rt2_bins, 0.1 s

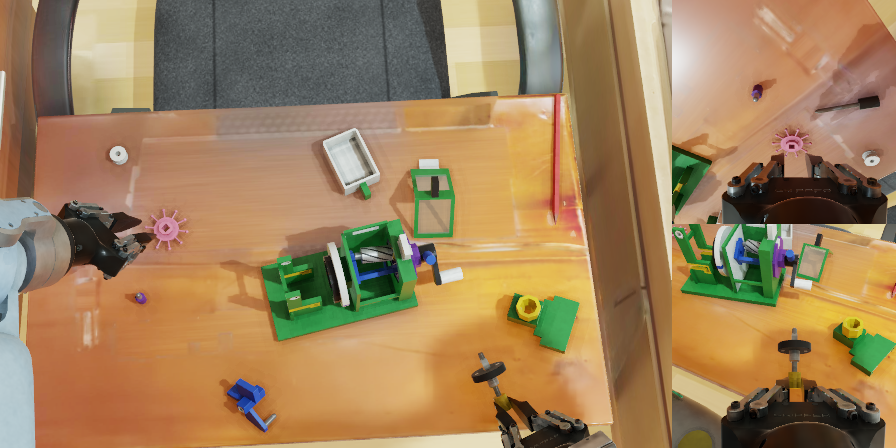R 224 -194 47, 57 24 -78, 38 -92 0, 14. L 444 204 55, 35 -36 -86, 72 70 0, 24. Camera 102 -2 1099, 31 -2 -95, -5 -100 0

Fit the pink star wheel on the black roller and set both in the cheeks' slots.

0 128 128 128 128 128 128 246 130 125 122 128 128 128 196
